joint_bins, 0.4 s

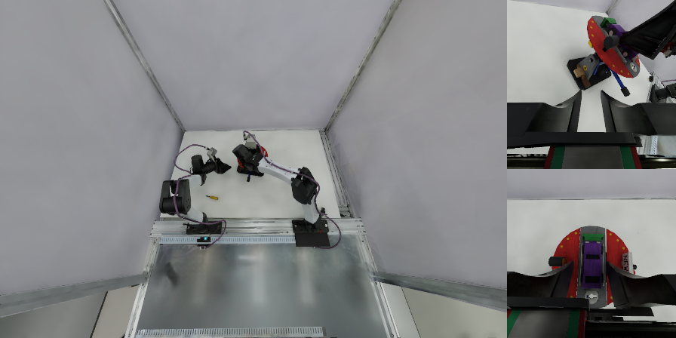R joints 52 116 98 -28 47 35, 401 28 180, 87 -7 -49, -7 -100 3, 67. L joints 3 92 36 30 54 -9, 357 179 116, 56 -79 -25, -62 -61 49, 37. Camera -146 2 970, 49 1 -87, -1 -100 -2

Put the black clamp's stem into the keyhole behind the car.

129 126 162 69 131 137 197 128 128 128 128 128 128 111
